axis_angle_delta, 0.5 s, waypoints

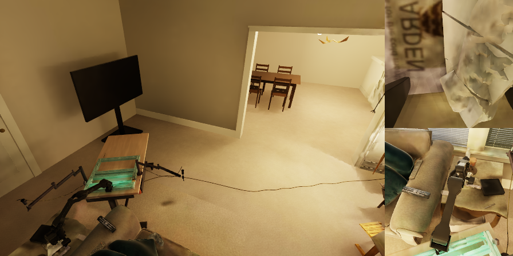R 453 -304 116, 11 -9 -99, -62 -78 0, 85. Camera 1518 727 1856, -86 8 -51, 10 100 0

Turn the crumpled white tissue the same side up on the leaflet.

position: -0.8 0.5 7.6; rotation: -0.55 -0.84 0.03 0.1; gripper: 8.6
